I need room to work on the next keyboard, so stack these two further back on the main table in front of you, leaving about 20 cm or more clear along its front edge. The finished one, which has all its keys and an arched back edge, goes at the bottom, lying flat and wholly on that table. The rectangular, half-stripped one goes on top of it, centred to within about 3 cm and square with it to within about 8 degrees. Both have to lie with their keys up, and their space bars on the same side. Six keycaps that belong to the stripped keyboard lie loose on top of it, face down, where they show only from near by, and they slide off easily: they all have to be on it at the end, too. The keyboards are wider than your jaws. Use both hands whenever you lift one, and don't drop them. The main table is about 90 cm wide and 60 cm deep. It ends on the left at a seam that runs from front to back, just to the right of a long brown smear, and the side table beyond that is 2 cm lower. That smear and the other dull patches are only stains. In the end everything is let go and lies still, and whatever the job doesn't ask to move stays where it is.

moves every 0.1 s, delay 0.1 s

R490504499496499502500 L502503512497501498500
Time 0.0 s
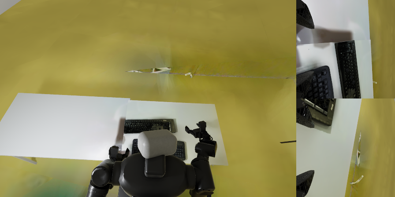C556 R600812399481559578597499524092e584772270 L456815348513561578599500483093e433739222

R480507498493498504500 L503506525494502495500
R472505501493496504500 L502501538495502494500e483537539
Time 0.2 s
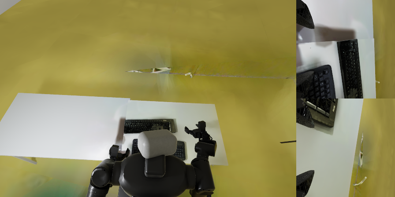C556 R598815398479562575597502525092e584772271 L457818350516565575598496483093e432742224

R471506501492496504500e517497514 L501502540494502495500e482538546
R472506501492496505500e519496515 L499504538494503496500
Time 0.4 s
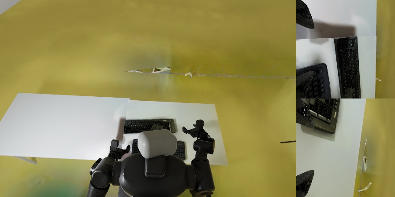C556 R592816398475566571596508526092e585772273 L458819357520568571598490482093e430750232

R474507499491496504500 L500503539494502495500
R472509499491497504500 L501505539494502494500
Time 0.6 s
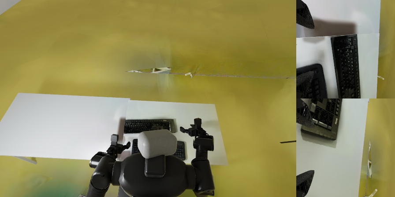C556 R587818397471569566595513528092e589771276 L459820364524571566597485480093e428757242

R472508501492496505500 L501504540495502494500
R472509500491496505500 L500506538493501494500
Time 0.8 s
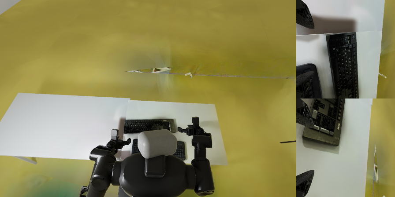C556 R581820397467573561594518529092e589771280 L460822371529573562596480479093e429763253

R473509499491497504500 L501506537493501494500
R474507500493497504500e504497519 L501505536494501495500e490507551
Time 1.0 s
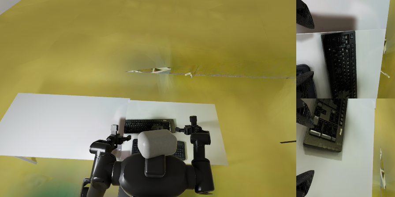C556 R576822397463575555593523530092e589771284 L461824378532575557595475480093e429767264

R482505501495498503500e506497512 L501503523496501497500e488501533
R490506500496498502500 L499505517497501498500
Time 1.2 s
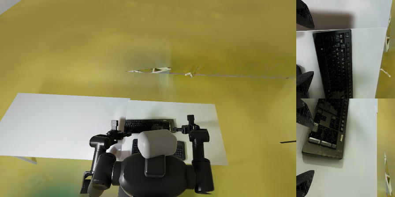C556 R570824397460576550591528530092e589770288 L462825384536576554593470480093e427769274

R488507500496498502500 L502508514496502497500
R489508499496499502500 L502507514497501497500
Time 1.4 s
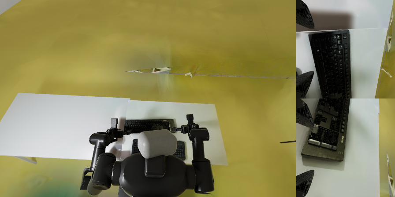C556 R569825397458577548590530531092e590770290 L462826387537577552593468480093e426768278

R490505500497499502500 L501505512498501498500
R491504499497499502500 L502504509498501498500
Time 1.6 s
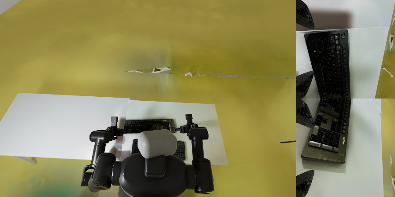C556 R567826397457578546590531530092e590769291 L462827389539577550592467480093e426768282

R491503500 L501503508
R492503500498499501500e505498505 L501503506498501499500e491495511
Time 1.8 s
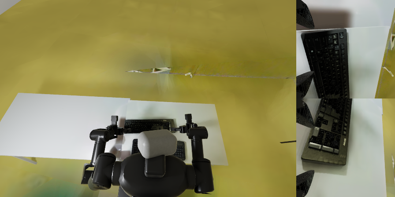C556 R565827397456578544589533530092e590769292 L462828392540577549592465480093e426768285

R493504500e507497505 L501503506e489494512
R497503500498499500500 L497504508498500500500
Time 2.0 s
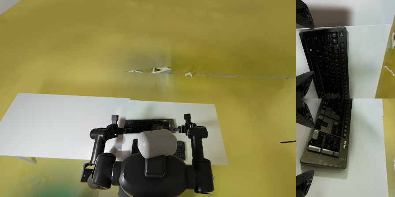C556 R563828396455578543589535530092e590769293 L463829393541578548591464480093e425768287

R495503499 L500504506
R497501500 L501501503
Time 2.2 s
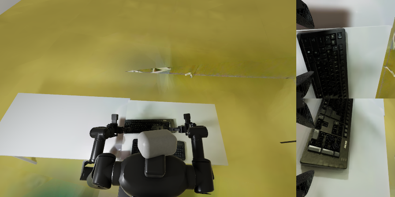C556 R563829396455579542589535530092e591768294 L463829394541578547591464481093e424767289

hold
hold
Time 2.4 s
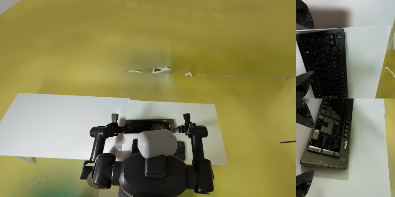C556 R562829396454579541589535530092e591768295 L463830395541578546591463481093e424767290

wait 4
R498510508500499501500 L498510505
R497521516 L496520510500499500500
R496526514 L498525511
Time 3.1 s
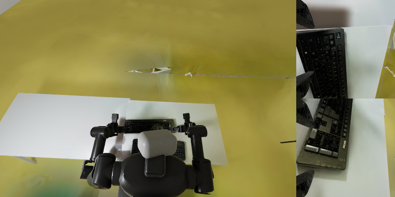C556 R562832399454578541588536531092e590768296 L463832396541578547591463481093e424767291

R495525511 L502525511
R494517505 L506517507
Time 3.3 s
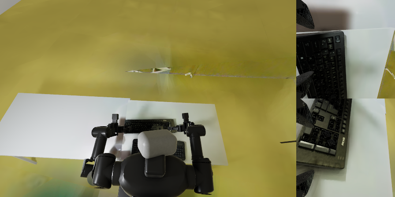C556 R561837402453578541588536531092e589768299 L462837398541578547591463481093e424767293

R492509502e501498505 L509509504
R490502501e503498503 L510502503
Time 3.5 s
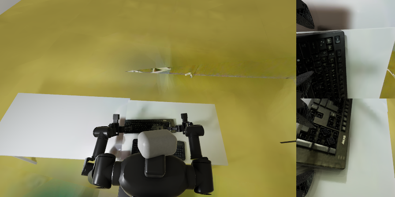C556 R559840403453578541588536531092e588767300 L464840399541578547591463481093e425767295

R492499500 L510499503
R490497499 L510497502
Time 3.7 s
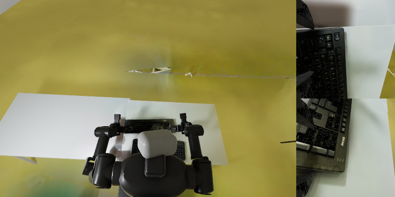C556 R558840403454579541588536531093e589767300 L466841400541579547591464482093e426767295

R487495499 L512495501
R487492499 L511491501
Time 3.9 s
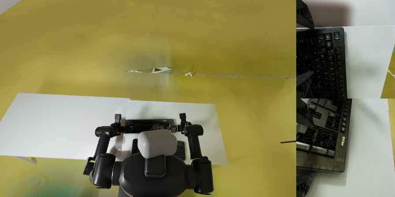C556 R558840403455580541589534530093e588767301 L466841400539579547592465482093e427768295

R488488499500498503500 L511487502
R488481500500498503500e507498502 L511481502501501497500
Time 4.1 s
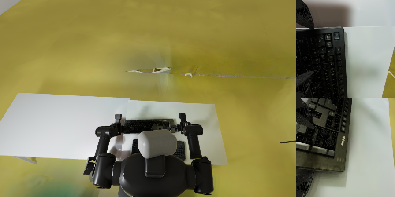C556 R558840403456580541589534530093e588767301 L466840400538580546593466483093e428768295

R489475501501499503500e508497502 L512475502501501497500
R489472502502498503500 L512472504501501496500
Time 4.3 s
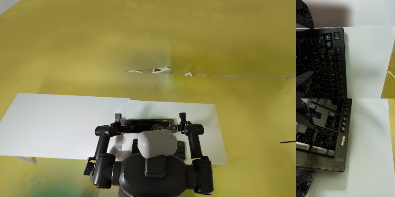C556 R558837402456580540589534529093e590767301 L466837399538580546593467483093e428768295

R489474501501498503500 L512472504501501496500
R489478501501498503500 L512477503502501497500
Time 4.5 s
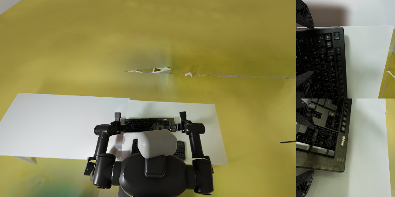C556 R558833402456580540589534529093e591767301 L466833399538581546593466483093e428768296

R489482502501498503500 L512482503502501497500e495498502
R489489500501499503500 L512489501501501496500e494497502
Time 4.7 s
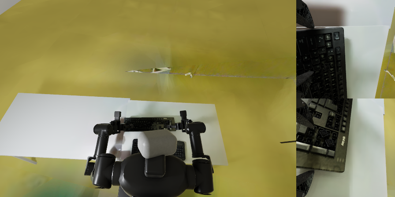C556 R558830403456580540589534530093e591766302 L466830400537580547593467483093e428768296

R488492500501499504500 L511494501501502497500
R488494499500498504500e503499500 L511496500500502497500
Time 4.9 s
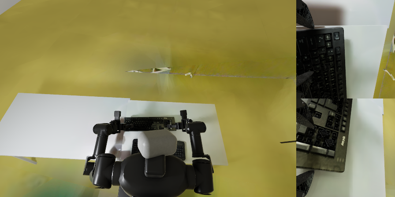C556 R558829403457580541590534529093e591766302 L466829400538580547593466483093e427767296

R488495499500498504500e504499501 L511496500500502497500
R488495500501498503500 L511495500501502497500
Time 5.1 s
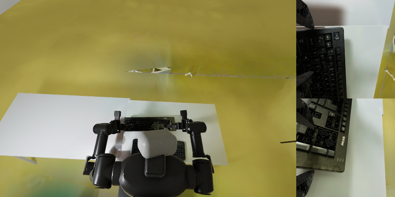C556 R558828403456580541589535529093e592766302 L466829400538580547593466483093e427767296

R489496499501498502500 L512495500501501497500
R489496498500498503500 L512495500500501497500
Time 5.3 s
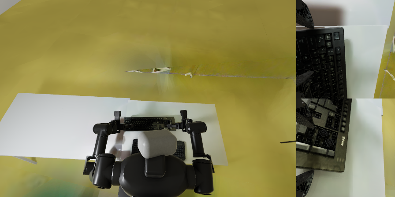C556 R558828403456580541589534529093e592766302 L466829400538580547593467483093e427767296

R489496498500498503500 L512495500500501496500
R488495498500498503500 L511495501501502496500
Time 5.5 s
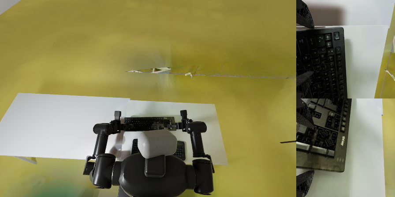C556 R558828403456580541589534529093e592766302 L466829400537580547593467483093e427767296

R488495498500498503500 L511495501501502497500
R488495499501498503500 L511496500501501497500
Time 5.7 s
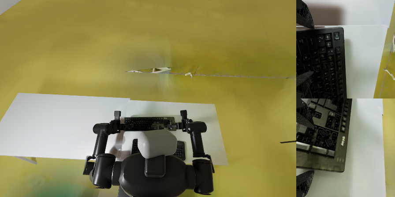C556 R558829403456580541589534529093e592766302 L466829400538580547592466483093e427767297

R488495499501498503500 L511496500500501497500
R488495499501498503500 L511496500500501497500
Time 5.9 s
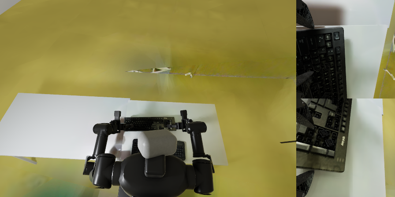C556 R558829403456580541589534529093e592766302 L466829400538580547593466483093e426767296

R488495498500498503500 L511495501501501497500
R488495498500498503500 L511495501501501497500
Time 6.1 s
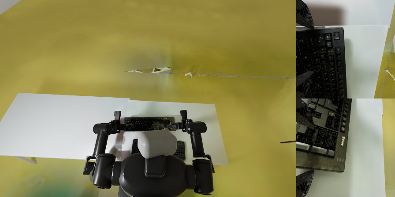C556 R558829403456580541589534529093e592766302 L466829400538580547593466483093e427767297

R488495499501498503500 L511495500501501497500
R488494499501498503500 L511495501501502497500
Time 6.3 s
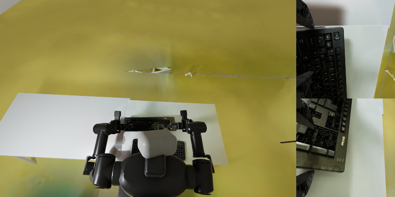C556 R558829403456580541589534529093e592766302 L466829400538580547593466483093e427767296

R488495499500498503500 L511495501501502497500
R488495499500498503500 L511495501501501497500
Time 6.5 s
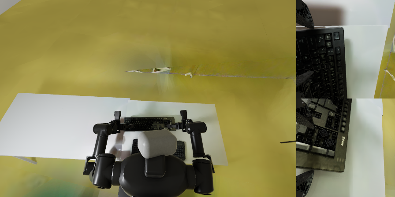C556 R558828403456580541589534529093e592766302 L466829400538580547593466483093e427767296

R488495499500498503500 L511495501501501497500
R488495498500498503500 L511495501500501497500
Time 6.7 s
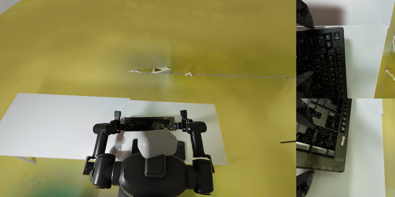C556 R558828403456580541589534529093e592766302 L466829400538580547593466483093e427767296

R488495498501498503500 L511495501501501497500
R489495495501498503500 L512494498501502496500
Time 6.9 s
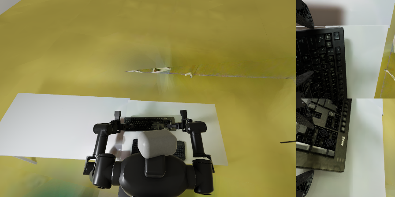C556 R558828403456580541589534529093e592766302 L466829400537580547593467483093e427767296

R491496492500499503500 L514495494501502496500
R494496484500499503500 L517494487501502497500
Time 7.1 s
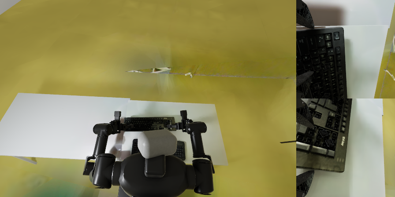C556 R558828402456580541589534530093e592766301 L466829399538580547593466483093e427767296

R496495478500499503500 L519495482500502497500
R500496470500499503500 L523495475500502496500e496501480
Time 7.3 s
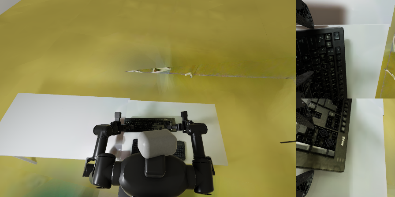C556 R559828399456580541590534529093e593767298 L467829397537580547593467482093e426768293

R501496466501500503500e514502466 L524495471501503496500e494500475
R497497475500499504500e512500476 L519497479500503497500
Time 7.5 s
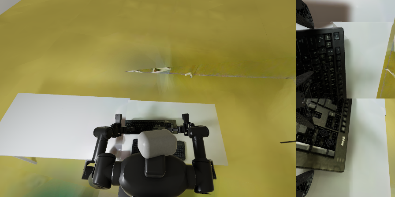C556 R561828393457580542590534528093e595768292 L469828392538580547592466482093e426768289

R497497475500499504500 L520496479500503497500
R500494471501499503500 L523494474501503496500
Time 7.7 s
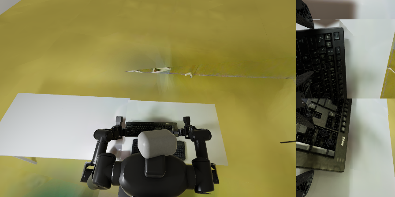C556 R563828388457580542590534528093e597768286 L471829387538580546592467481093e425768285

R500496469 L523496473500502496500
R499496469500499503500 L522495474500502496500e496497479
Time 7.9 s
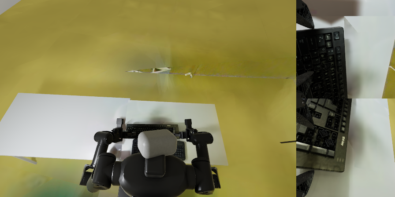C556 R565828383457580542590534527093e598768281 L473829382539580546592467480093e425768281

R500495466500500503500 L523494472501502497500e493495477
R500496466500500503500e511493466 L522497471500503497500
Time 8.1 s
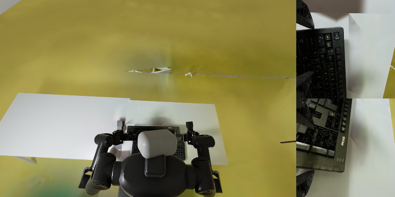C556 R567828377458580543590534526093e599767275 L475828377539580546592466480093e424767276

R501496467500499503500e513490466 L524497469499504496500
R502496465500499503500 L525495468500503496500
